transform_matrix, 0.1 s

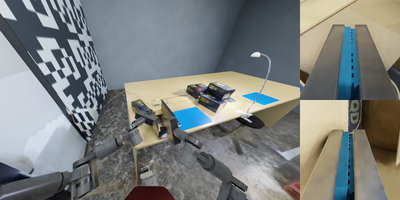R 464 -90 121, 77 28 -57, 54 19 82, 0. L 575 -27 123, 80 -44 -42, -48 -88 -1, 0. Base. Camera 54 1 609, 83 0 -56, 1 -100 0
right matrix: -0.337 0.542 0.770 0.464 0.942 0.193 0.276 -0.090 0.001 0.818 -0.575 0.121; gripper: 0.000
left matrix: 0.363 -0.483 0.797 0.575 -0.208 -0.876 -0.436 -0.027 0.908 -0.007 -0.418 0.123; gripper: 0.000
base: 0.000 0.000 0.000

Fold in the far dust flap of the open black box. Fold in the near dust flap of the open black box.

right matrix: -0.330 0.560 0.760 0.461 0.944 0.197 0.265 -0.094 -0.001 0.805 -0.593 0.124
left matrix: 0.366 -0.483 0.795 0.575 -0.206 -0.875 -0.437 -0.027 0.908 -0.004 -0.420 0.123
base: 0.000 0.000 0.001
